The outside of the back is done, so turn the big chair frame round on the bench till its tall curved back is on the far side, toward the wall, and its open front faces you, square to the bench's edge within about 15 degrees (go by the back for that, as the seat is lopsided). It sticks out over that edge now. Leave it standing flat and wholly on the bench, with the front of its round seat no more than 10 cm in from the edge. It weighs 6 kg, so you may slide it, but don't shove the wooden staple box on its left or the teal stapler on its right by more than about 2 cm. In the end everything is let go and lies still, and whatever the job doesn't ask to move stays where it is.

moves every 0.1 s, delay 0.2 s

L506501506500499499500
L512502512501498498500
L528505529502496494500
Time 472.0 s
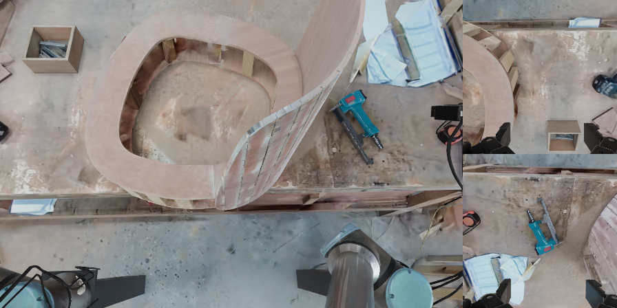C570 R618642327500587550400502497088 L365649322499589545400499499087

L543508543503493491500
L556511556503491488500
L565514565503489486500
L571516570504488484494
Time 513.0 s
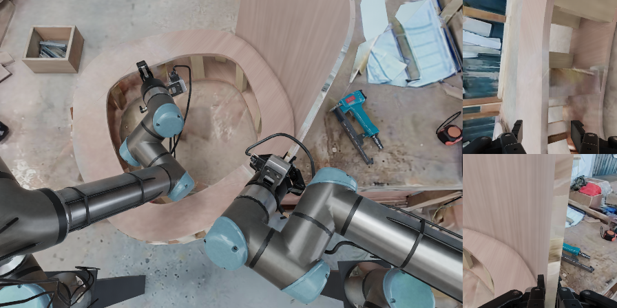C570 R535670310549556567582495443012 L432709396462548579521588457061

R516493519501496500490 L502500502
R516493519501496501490 L502500502
R516494519501496501490 L502501502500498500500
R516494519502496501490 L502501502500498500500
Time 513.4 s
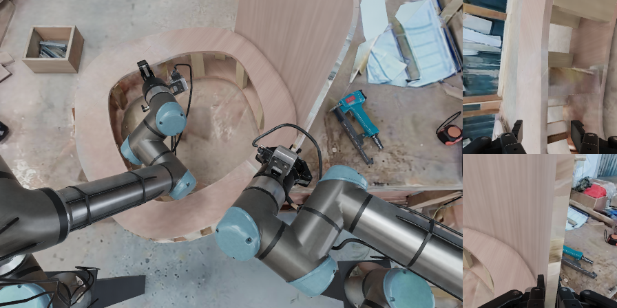C570 R539668314547556568584494446012 L432708397460548578522588457061

R516494519502496501490 L502501502500497500500
R516495519502496501490 L502501502
R516495519502496501490 L502500501
R516494519501496501490 L502500501500497500500
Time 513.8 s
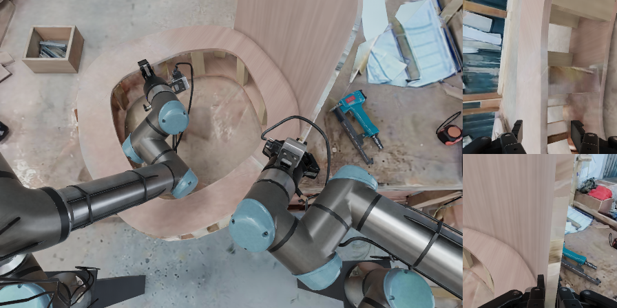C570 R542668319545556569586494449012 L433709397458548577523588458061

R516494519501497501490 L502500501
R516494519501497500490 L502501502
R516494520502497500490 L502501502500498500500
R516494520502496500490 L502501502500498500500
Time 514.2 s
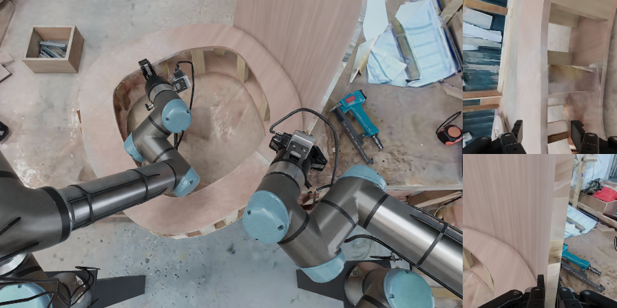C570 R546668323542556571588494452012 L433709398457548576524588458061

R500500500500500500490 L500500500500500500500
R500500500 L500500500
R496499496
R494497493
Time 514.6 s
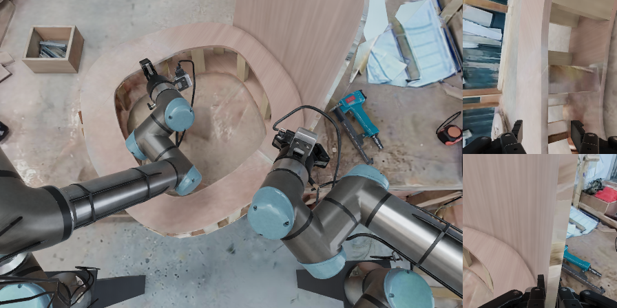C570 R547669324542557571588493453012 L434709398455548575525588459061

R491496489
R489495487
R488495486
R487495485
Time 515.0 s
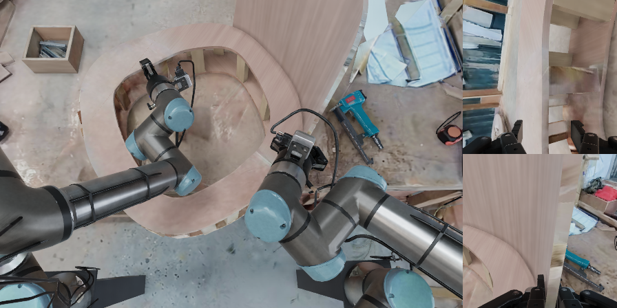C570 R546670322542557570588493453012 L434709398456548576524588459061

R487495485
R487494485
R487494485
R487494485
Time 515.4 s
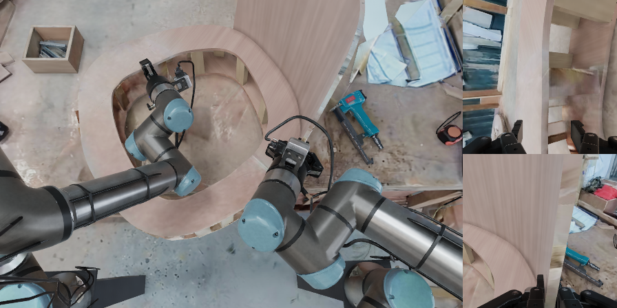C570 R543670319542557570588493453013 L434709398456548576524588458061

R487494485
R487494485
R490494489
R493494493
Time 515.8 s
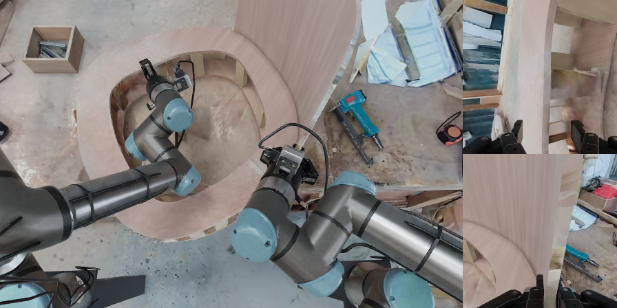C570 R540670315542557570588493453014 L434709398456548576524588458061

R496494496
R498494499
R499494500
R500494501
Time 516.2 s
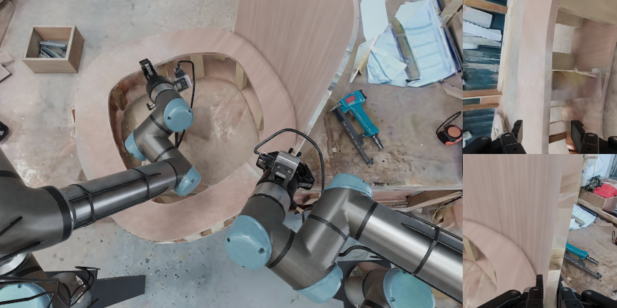C570 R538670312542557570588493453015 L434709398456548576524588458061

R500494501
R500494501
R500496501
R500497501
R500499501
R501501501
R501503501
R501503501
R500502501
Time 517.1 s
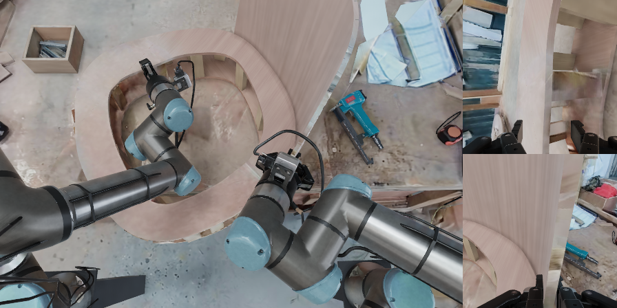C570 R538671312542557570588493453015 L434709398456548576524588458061

R500501501
R500499501501500500514
R500498501
R500498501501500500520
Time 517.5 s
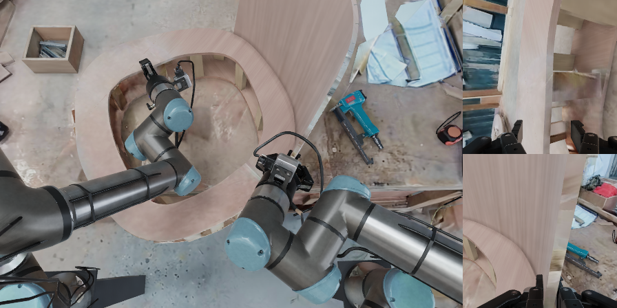C570 R538672312542557570588493453015 L434709398456548576524588458061

R500498501501500500520
R499500499501501501518
R499501498502503502507
R498503497503505502500
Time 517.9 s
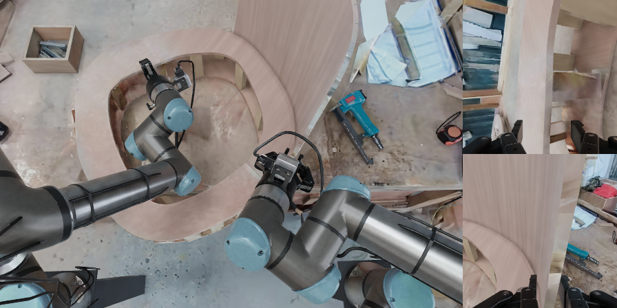C570 R538672312542557571588494453029 L434709398456548576524588458061

R497504495504506503500
R497504495504507503500
R497503496504506503500
R498502497503504502500
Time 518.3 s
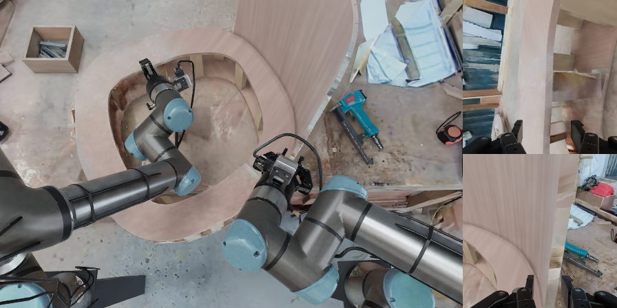C570 R538672312544556571587496450036 L434709398456548576524588458061

R499501498502503501500
hold
hold
hold
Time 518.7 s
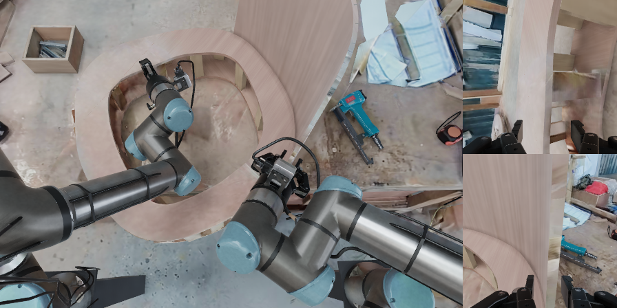C570 R537673311546555570584499446036 L434709398456548576524588458061

hold
hold
hold
R501501500500500500492
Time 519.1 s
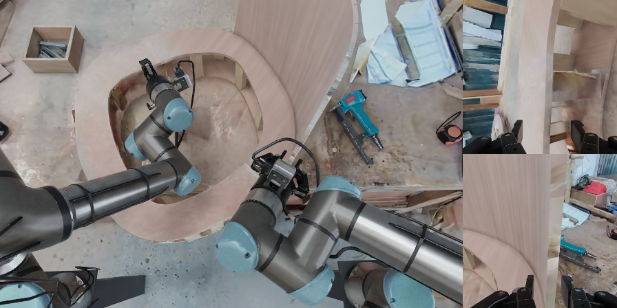C570 R537673311546554570584500445036 L434709398456548576524588458061

R502501501500500500492
R503501501500500500491
R503501501
R503501501500500500491
